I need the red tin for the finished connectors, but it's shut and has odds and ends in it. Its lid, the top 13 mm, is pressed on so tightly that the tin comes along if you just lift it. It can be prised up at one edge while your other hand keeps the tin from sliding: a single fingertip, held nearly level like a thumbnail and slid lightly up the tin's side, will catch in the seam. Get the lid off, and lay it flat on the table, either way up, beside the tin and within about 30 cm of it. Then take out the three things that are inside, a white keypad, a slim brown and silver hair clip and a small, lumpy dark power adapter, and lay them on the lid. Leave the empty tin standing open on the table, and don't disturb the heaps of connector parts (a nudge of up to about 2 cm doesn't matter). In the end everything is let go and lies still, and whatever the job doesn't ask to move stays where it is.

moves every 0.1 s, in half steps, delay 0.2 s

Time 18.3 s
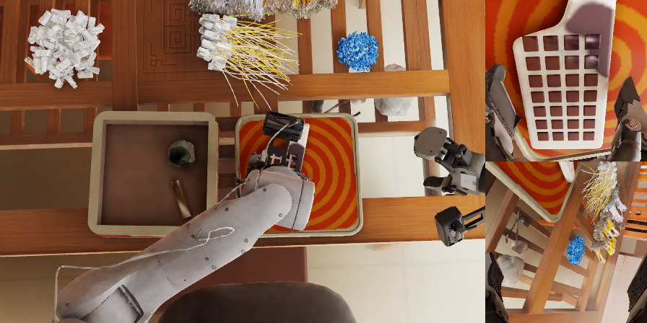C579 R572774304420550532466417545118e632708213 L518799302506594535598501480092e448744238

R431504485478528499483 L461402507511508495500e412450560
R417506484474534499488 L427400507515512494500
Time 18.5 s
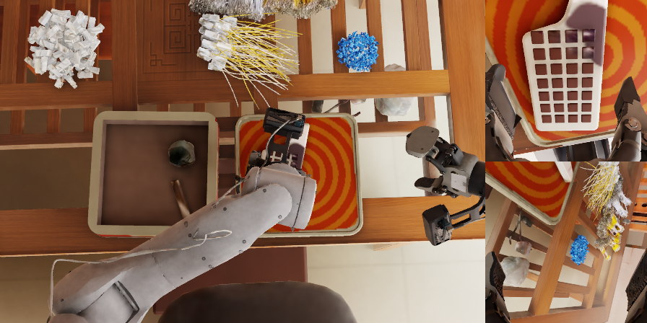C579 R568774304423552536471420552110e633706212 L518790302506594535598501480092e443742242

R398504479472538499479 L386434510518512498500
R390504478468544498485 L374466504517512496500
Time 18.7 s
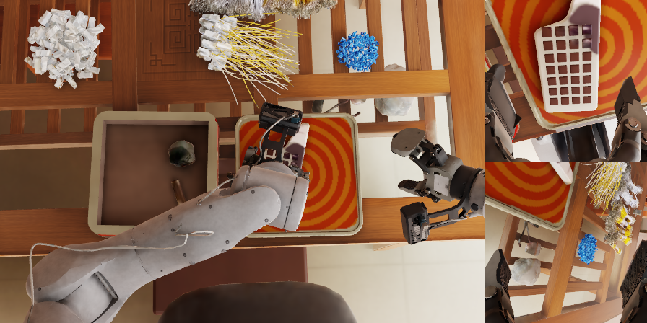C579 R560775303429557542478426563100e633706211 L511780302510592538597499476092e433737246

R380500477468544502478 L363488499513510494505
R376498478469544504485 L363490497513510494505
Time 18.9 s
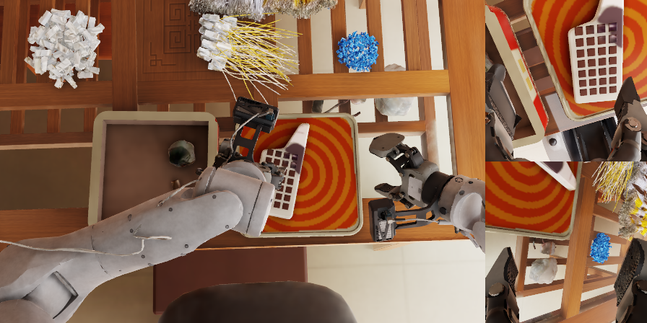C579 R551777302439564547489434575087e632709212 L499776303514589543596499471092e419736243

R373494484469544504478 L361492497515510496506
R369494486469544504485e393648549 L361492497515510496500
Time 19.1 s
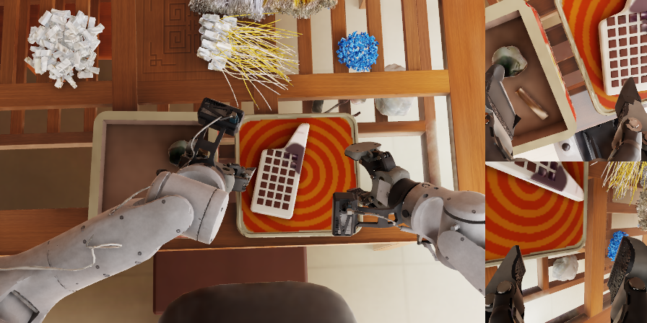C579 R541778300448570549502444583074e628718214 L485775303518586547594498466096e407735234

R365494483469546504478e364644558 L359492496513508496505
R361492483469548506485 L357492496513508496500
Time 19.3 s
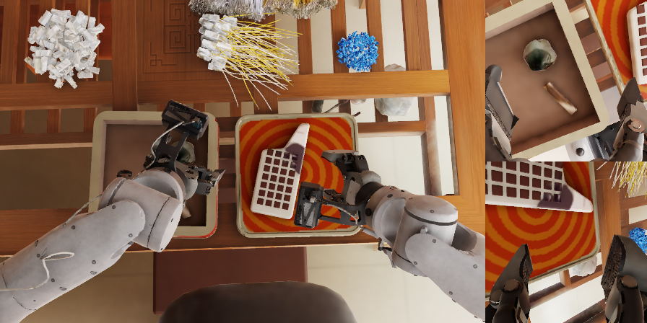C579 R532779299458576549516453587060e619731219 L472774303523583551592498461099e395731224

R359492480467544506481 L357494498513508496505
R365494483467544506487 L357494496512508498500
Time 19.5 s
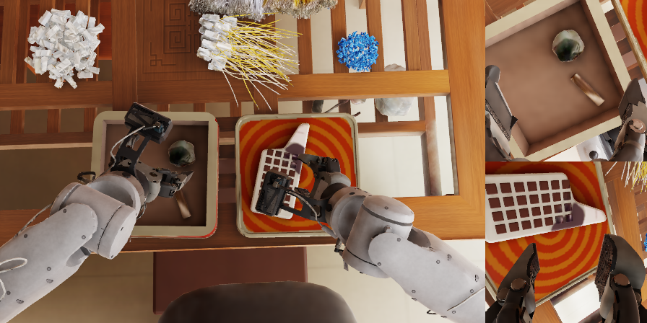C579 R521779297468582547534463587047e605743225 L459773302527580554590498457101e385725214

R367494485469544504493 L355494496512508498505
R376496489470544498500 L355496496512510498500
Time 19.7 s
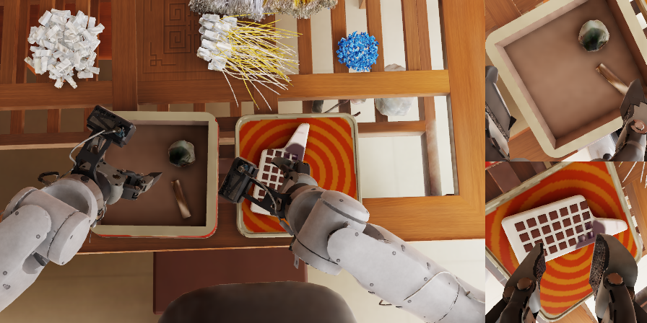C579 R508780295475587541550475583036e591747235 L446772302532576557588498453104e377714205

R397498505473548491500e395358664 L369498498510508499500e474388468
R394494509475548489500e364390608 L386500496508506501500e487406488
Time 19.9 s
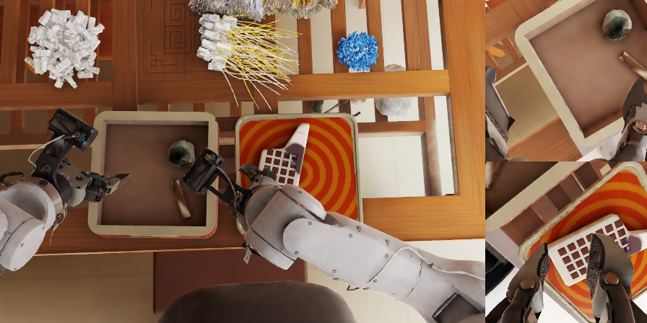C579 R496781291478592532563488577035e581738250 L432770302537572559586498449106e373702200

R393510505475546493500 L422500496506504501500
R396530495470546496500 L440504497502502502500
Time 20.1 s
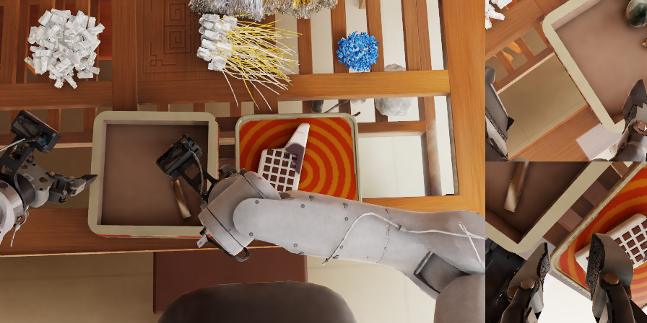C579 R486781292487596525576493564035e570728262 L421770302539569561585499447107e371692198

R431554487474536497500 L474502497
R461564491482526498500 L488502499
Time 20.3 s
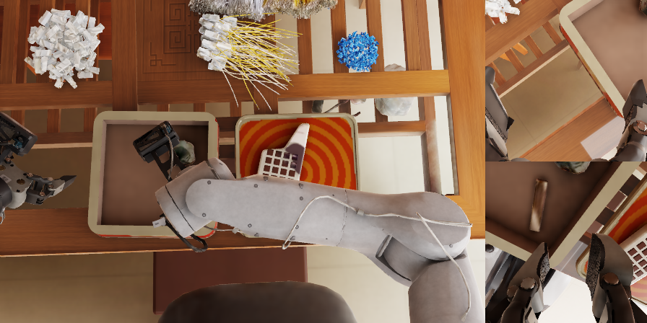C579 R476784292493598517586498551035e557725264 L416770302539569561584500446107e371687198

R487558492490514499500e473510489
R495542493496504501500e490502497
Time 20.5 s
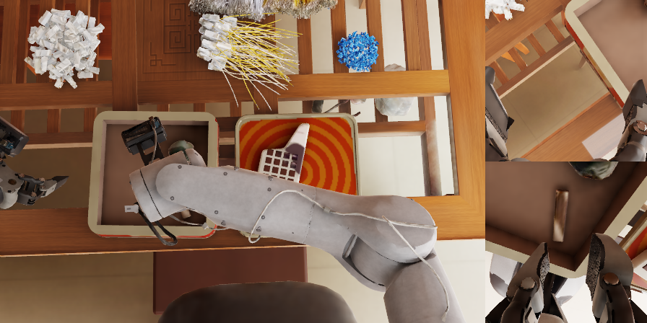C579 R472790292495599511591500542035e550726262 L414770302539569561584500446107e371686199

R502520502
R502508502
